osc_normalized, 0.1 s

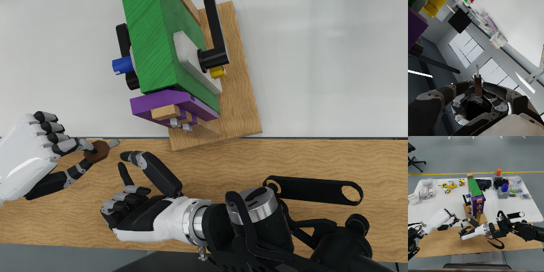R 313 100 182, 66 74 -12, -58 41 -71, 17, tips -4 117 203, -4 155 208, -13 120 143, -34 125 144, -52 130 146. L 315 136 194, 26 -72 -65, 60 -41 69, 10, tips 10 120 204, 12 152 207, 20 119 144, 41 125 145, 59 131 146. Camera 317 -162 859, 6 22 -97, 12 -97 -21

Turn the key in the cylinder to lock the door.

[-0.005, -0.068, 0.024, 0.004, -0.005, 0.001, 0.54, 0.000, 0.000, 0.000, 0.000, 0.000, 0.000, 0.000, 0.000, 0.000, 0.000, 0.000, 0.000, 0.000, 0.000, 0.000, 0.014, -0.002, -0.008, -0.049, 0.045, 0.007, 1.00, 0.000, 0.000, 0.000, 0.000, 0.000, 0.000, 0.000, 0.000, 0.000, 0.000, 0.000, 0.000, 0.000, 0.000, 0.000]
